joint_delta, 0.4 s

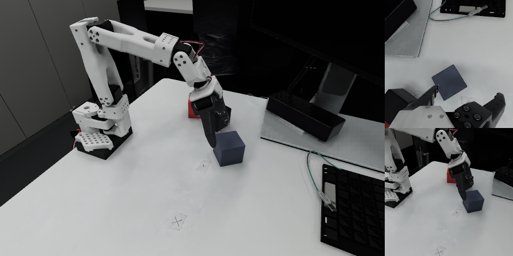R joints -14 -7 24 43 -96, 245 55 85, 50 13 -86, 12 -99 -8, 78. Camera 326 -288 353, -31 72 -62, 92 39 -1

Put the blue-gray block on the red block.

R493631322604332499
